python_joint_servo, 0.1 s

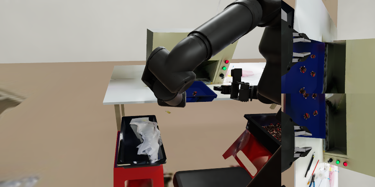R joints 18 -11 44 -108 -7 9 -46, 336 -14 79, 93 0 -37, 0 -100 0, 44. L joints 37 57 -17 -109 45 -21 29, 340 351 75, 92 3 -38, 3 -100 1, 40. Camera -414 577 495, 86 -6 -51, -7 -100 0
right.servo_j([0.322, -0.186, 0.762, -1.882, -0.130, 0.159, -0.801])
right.gripper.move(0.044)
left.servo_j([0.647, 1.002, -0.303, -1.905, 0.783, -0.363, 0.507])
left.gripper.move(0.040)

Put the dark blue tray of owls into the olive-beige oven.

right.servo_j([0.321, -0.163, 0.771, -1.840, -0.119, 0.129, -0.817])
right.gripper.move(0.042)
left.servo_j([0.665, 1.008, -0.287, -1.862, 0.791, -0.405, 0.474])
left.gripper.move(0.042)
